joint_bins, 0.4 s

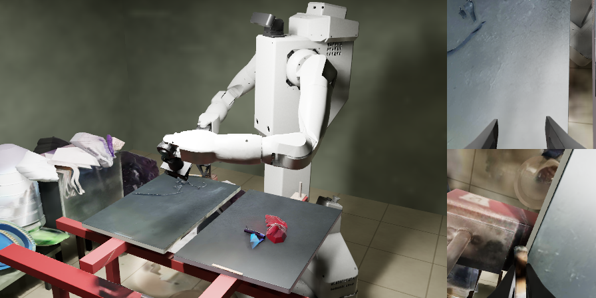R joints -23 -49 59 116 47 1 85, 373 -142 18, 0 -1 -100, 52 86 -1, 9. L joints 46 47 -49 -83 8 -20 96, 571 219 180, -31 -50 -81, -71 69 -15, 39. Camera 949 1773 875, -31 -89 -34, -94 33 0

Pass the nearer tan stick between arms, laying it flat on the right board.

96 138 152 132 128 159 138 13 143 137 105 127 136 127 116 108
